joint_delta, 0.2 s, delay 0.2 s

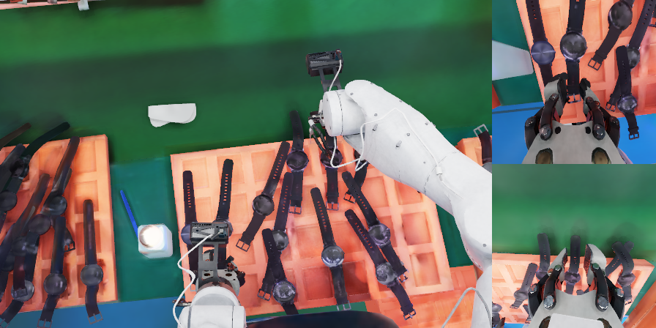R joints -1 -70 -25 -53 25 28 41, 581 -178 51, 31 1 -95, 5 -100 0, 32. L joints 96 -80 -51 -119 97 33 -72, 301 75 58, 51 -6 -86, -10 -99 1, 20. Camera 191 37 1280, 24 -2 -97, -10 -99 0

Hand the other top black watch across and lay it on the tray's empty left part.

R483489500523499489492501 L512489488515500485518480
